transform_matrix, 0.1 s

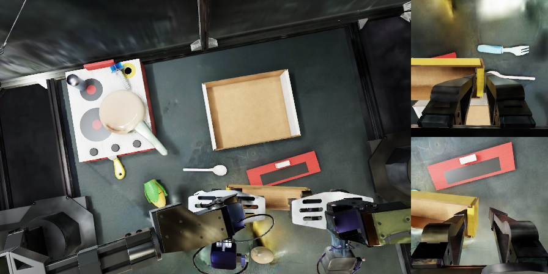R 2 -158 152, 2 0 -100, -16 -99 0, 24. L 33 17 119, -2 -16 -99, 17 97 -16, 8. Camera 131 54 767, 7 -2 -100, -19 -98 0
right matrix: 0.987 -0.160 0.020 0.002 -0.160 -0.987 -0.002 -0.158 0.020 -0.001 -1.000 0.152; gripper: 0.024
left matrix: -0.985 0.173 -0.020 0.033 0.174 0.972 -0.156 0.017 -0.007 -0.157 -0.988 0.119; gripper: 0.008

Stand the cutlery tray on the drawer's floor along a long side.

right matrix: 0.994 -0.107 -0.006 -0.010 -0.107 -0.993 -0.054 -0.187 0.000 0.055 -0.999 0.156; gripper: 0.017
left matrix: -0.993 0.121 -0.009 0.089 0.121 0.991 -0.061 0.028 0.002 -0.061 -0.998 0.102; gripper: 0.000
